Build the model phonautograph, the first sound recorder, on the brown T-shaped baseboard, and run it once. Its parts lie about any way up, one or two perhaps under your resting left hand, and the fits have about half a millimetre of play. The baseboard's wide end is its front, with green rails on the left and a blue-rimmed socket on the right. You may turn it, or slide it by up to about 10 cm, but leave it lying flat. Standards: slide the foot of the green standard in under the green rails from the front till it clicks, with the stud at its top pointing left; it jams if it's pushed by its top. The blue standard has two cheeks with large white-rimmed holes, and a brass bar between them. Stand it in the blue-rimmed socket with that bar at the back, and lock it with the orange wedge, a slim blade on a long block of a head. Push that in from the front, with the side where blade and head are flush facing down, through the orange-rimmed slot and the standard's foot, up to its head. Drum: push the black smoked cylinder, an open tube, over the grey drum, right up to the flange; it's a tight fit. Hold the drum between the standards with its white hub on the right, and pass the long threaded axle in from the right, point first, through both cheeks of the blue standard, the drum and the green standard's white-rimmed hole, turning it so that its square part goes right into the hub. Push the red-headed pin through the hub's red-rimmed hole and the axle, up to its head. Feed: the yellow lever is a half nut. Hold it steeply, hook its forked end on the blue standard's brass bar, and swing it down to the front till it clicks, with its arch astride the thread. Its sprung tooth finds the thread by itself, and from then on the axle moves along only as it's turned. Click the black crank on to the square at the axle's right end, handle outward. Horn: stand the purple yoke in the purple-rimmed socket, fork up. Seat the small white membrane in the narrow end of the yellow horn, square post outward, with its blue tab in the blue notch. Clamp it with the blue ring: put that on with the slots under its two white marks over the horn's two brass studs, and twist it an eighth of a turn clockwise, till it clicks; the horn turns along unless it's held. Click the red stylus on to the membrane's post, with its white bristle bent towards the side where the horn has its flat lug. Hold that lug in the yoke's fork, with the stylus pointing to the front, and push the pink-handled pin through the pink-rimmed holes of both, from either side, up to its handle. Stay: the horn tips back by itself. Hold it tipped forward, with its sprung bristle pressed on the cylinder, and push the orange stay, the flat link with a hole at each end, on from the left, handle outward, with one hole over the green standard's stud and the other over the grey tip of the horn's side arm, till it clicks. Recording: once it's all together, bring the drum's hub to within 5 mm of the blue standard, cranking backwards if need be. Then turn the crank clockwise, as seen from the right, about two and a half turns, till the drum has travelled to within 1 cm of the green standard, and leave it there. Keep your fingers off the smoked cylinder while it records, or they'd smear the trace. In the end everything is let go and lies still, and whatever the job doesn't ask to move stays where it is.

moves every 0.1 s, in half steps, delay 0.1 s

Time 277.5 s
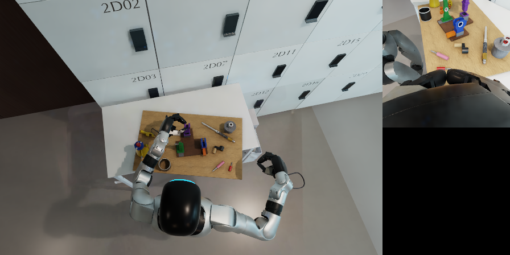C569 R583756305421558522531506595000e576733239 L501760351596524511489498599019e455748287

L494506499501496489490
L498500499502498492490
L500496500503500495490
L503492499
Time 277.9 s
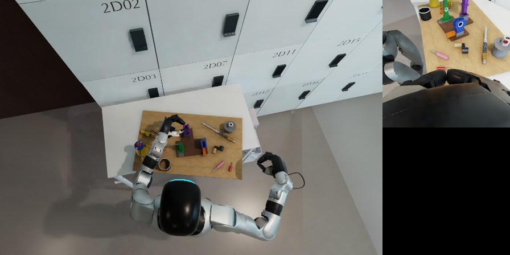C569 R583756305421558522531506595000e576733239 L499762351597520513487500599019e455749286

L503492499
L503492499
L503492499
L504494497
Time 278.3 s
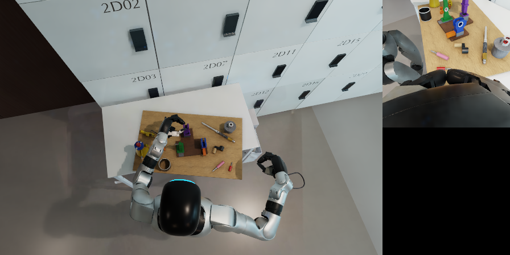C569 R583756305421558522531506595000e576733239 L499762351597520513486500599019e455749286

L504494497
L503496499
hold
hold
